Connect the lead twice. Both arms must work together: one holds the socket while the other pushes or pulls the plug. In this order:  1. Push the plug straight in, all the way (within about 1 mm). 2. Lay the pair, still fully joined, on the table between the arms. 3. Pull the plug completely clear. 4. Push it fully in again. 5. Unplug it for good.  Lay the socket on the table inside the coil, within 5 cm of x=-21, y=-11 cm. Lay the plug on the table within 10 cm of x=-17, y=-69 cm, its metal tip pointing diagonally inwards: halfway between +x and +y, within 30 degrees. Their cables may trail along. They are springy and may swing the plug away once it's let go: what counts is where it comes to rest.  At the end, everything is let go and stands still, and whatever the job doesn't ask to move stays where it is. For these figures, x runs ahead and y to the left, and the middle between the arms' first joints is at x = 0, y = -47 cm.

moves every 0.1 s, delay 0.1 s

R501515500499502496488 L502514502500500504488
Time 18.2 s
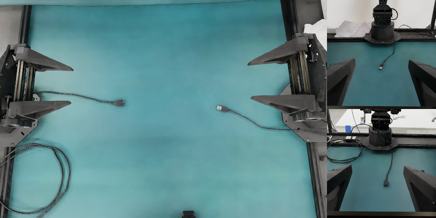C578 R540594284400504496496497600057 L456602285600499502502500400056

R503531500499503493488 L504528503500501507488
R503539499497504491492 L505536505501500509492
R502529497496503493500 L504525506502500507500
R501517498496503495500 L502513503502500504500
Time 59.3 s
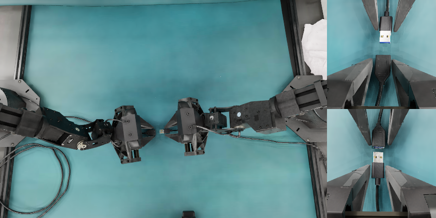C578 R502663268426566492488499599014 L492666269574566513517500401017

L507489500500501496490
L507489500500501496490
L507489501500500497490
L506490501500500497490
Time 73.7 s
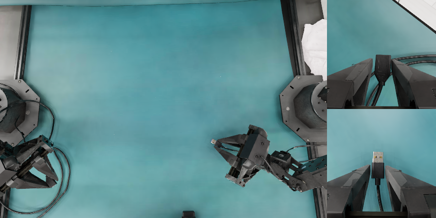C578 R540660259434566536547500588014 L429651235551563442427497432016

R512506490501509500490 L474511492502519499490
R514507489501511500490 L472515492502521498490
R516509486502513500490 L473521493501521499490
R515509486502512499490 L478523495501519501490
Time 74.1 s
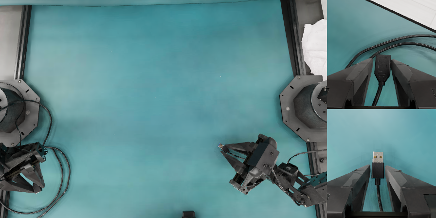C578 R545661255439566543558500581014 L419654231537563432412500453016

R510508491502509499490 L487518498500512502490
R507508493501507500490 L492516500499510502490
R505508494501507500490 L495516501500509501490
R505508494501506500490 L497515501500508502490
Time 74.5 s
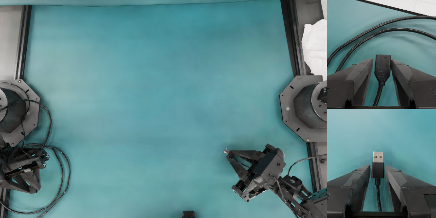C578 R549663252444566550567500575014 L415660230524563426405501470016

R504507495501505500490 L497513501500507502490
R503506496501504500490 L498511500499506501490
R502505497502502499490 L501506499499504500490
R500506498 L503505499
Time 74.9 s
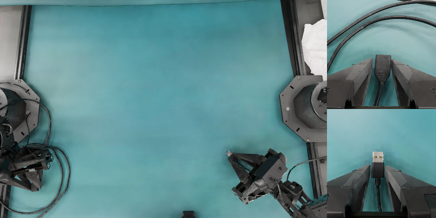C578 R551665251447566553571500570014 L413665230516564425402500479016

R499508499 L503506499
R499509499 L504506499
R499510499 L504507499
R498507499 L504504500
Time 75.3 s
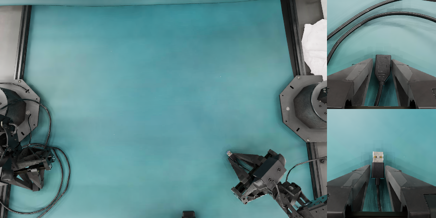C578 R551666251448566554572499570014 L413667230515564424402500481016

R498505498 L503502500
R498503499 L503500500
R498503499 L503500500
R498503499 L503500500
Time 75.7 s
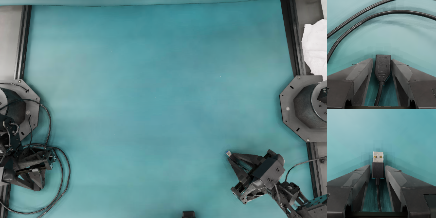C578 R551667251448566554572499570014 L413668230515564424402499480016

R499503499 L503500500
R499503499 L503500500
R498503499 L503500500
R498503499 L503500500
R499503499 L503500500
R499503499 L503500500
R498503499 L503500500
R499503499
R499503499
R499503499
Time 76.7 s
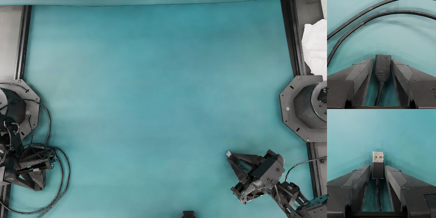C578 R551667251448566554572499570014 L414668230515563424402499480016

R499503499
R499503499
R498502499
hold
hold
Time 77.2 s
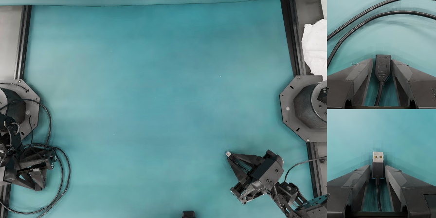C578 R551668250448566554571498570014 L414668230515563424402499480016

hold
hold
R499501500
R500502501500501500514 L500500500500500500514
R500501501500501500505 L499500500500500500505
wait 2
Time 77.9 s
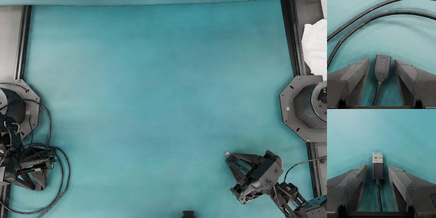C578 R551668250448566554571498570020 L414668230515563424402499480022

hold
hold
hold
R500500501500500500514 L500501500500500500511
R501501501500500500514 L499501500500500500511
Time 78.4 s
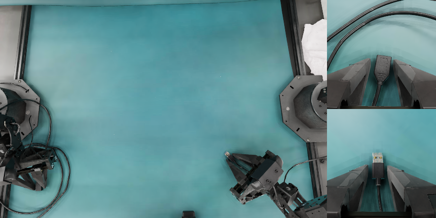C578 R551668250448566554571498570021 L414668230516563424402500479023

R501501501500500500509 L499500500500500500507
hold
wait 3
R501488500 L499489500
R502476499 L499477500
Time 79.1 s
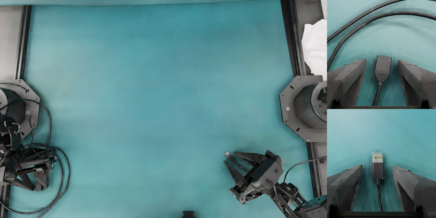C578 R551668250448566555572499570031 L414667230516563424402499479031

R502466497 L500469500
R502463496 L501467500
R502462494 L503467500501502497500
R503462494 L503467500502502497500
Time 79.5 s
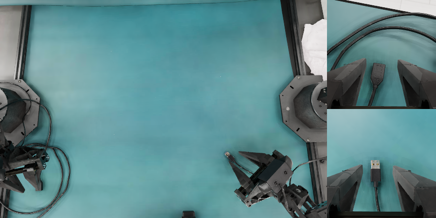C578 R552659250449566555572498569031 L413657230515563424403496478031

R502474495 L504478500501501497500
R500485496 L505488500501501497500
R499494497 L504496499
R499495497 L505497498
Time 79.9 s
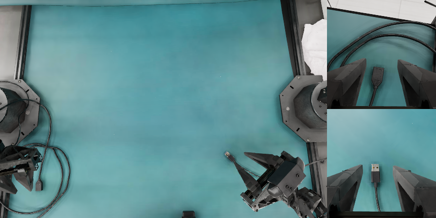C578 R553652250449566556572498569031 L413651230514564424402498480031

R499495497 L505497498
R499495497 L506497498
R499495497 L506497498
R499496497 L506496498
R499496497 L506496498
R499497497 L505497498
R499497497 L505497498
R499497497 L505497498
R499497497 L505497498
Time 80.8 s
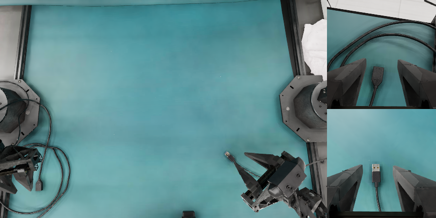C578 R552651250449566555572498569031 L413651230514564424402499480031

R499498498 L505497498
L505497498
L505497498
L505497498
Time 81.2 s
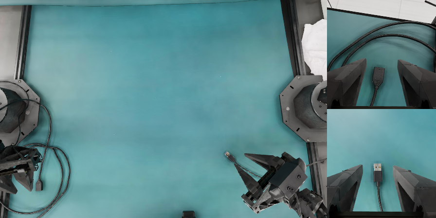C578 R552651249448566555572499570031 L413651230515564424402499480031

L503498499
hold
hold
hold
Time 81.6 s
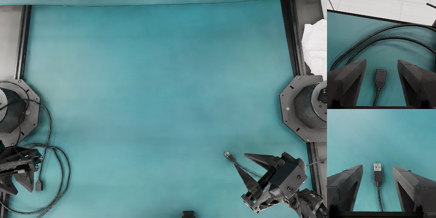C578 R552650249448566555572499570031 L414650230515563424402499480031

hold
hold
hold
hold
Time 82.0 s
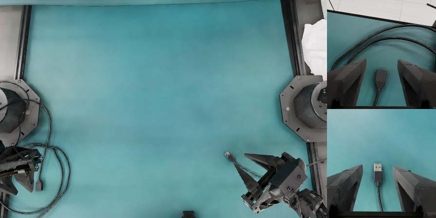C578 R552650249448566555572499570031 L414650230515563424402499480031

hold
hold
hold
hold
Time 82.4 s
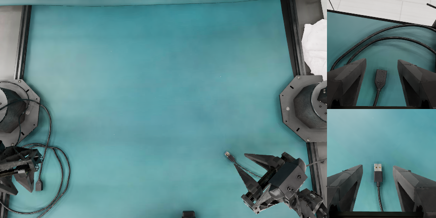C578 R552650249448566555572499570031 L414650230515563424402499480031

hold
hold
hold
hold
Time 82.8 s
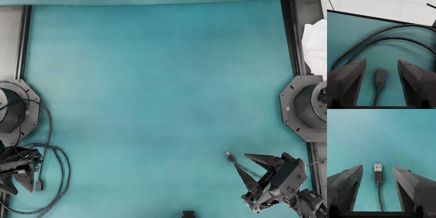C578 R552650249448566555572499570031 L414650230515563424402499480031

done
